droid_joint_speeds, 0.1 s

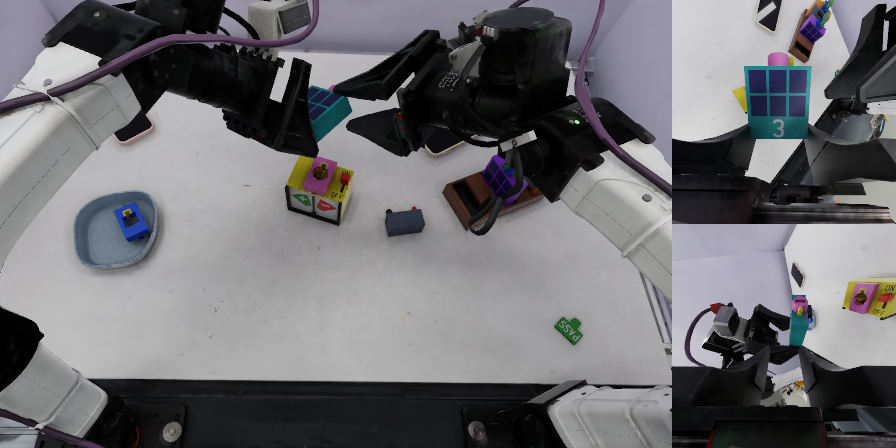R joints 25 85 77 -19 -26 77, 348 -25 306, 54 74 -39, -22 -33 -92, 49. L joints -24 100 100 -51 33 -2, 345 48 245, 25 -71 -66, -64 -64 44, 72. Camera -2 8 698, 44 -3 -90, 0 -100 3

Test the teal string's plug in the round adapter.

[0.00, 0.01, 0.01, -0.04, -0.02, -0.03, 0.48, 0.08, 0.18, 0.45, -0.86, 0.03, -0.85, 0.68]
